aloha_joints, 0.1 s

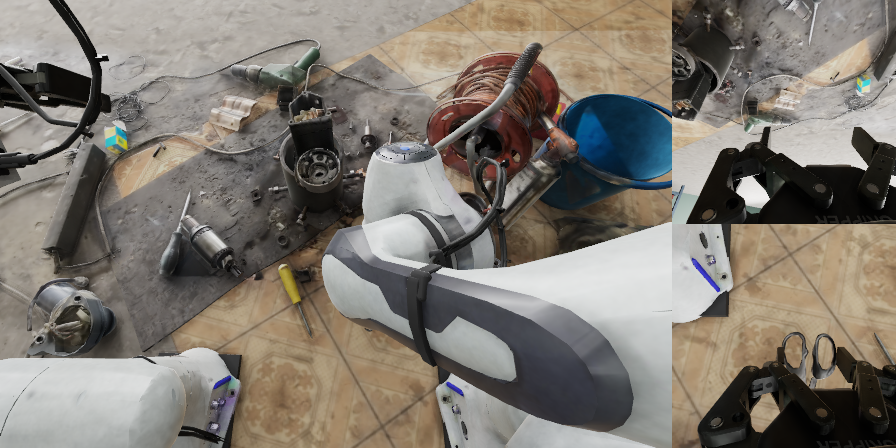R joints 31 -20 14 -167 27 125 24, 133 -74 105, -43 -1 -90, 1 100 -2, 60. L joints 1 -64 8 -160 4 126 4, 350 339 403, 50 -2 -86, 1 100 -2, 88. Camera 67 -5 705, 38 2 -92, 2 -100 -1
[0.017, -1.117, 0.143, -2.785, 0.078, 2.200, 0.066, 1.00, 0.547, -0.352, 0.249, -2.909, 0.475, 2.182, 0.414, 0.68]

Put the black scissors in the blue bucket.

[0.017, -1.117, 0.143, -2.785, 0.078, 2.200, 0.066, 1.00, 0.370, -0.480, 0.096, -2.865, 0.256, 1.970, 0.284, 0.23]
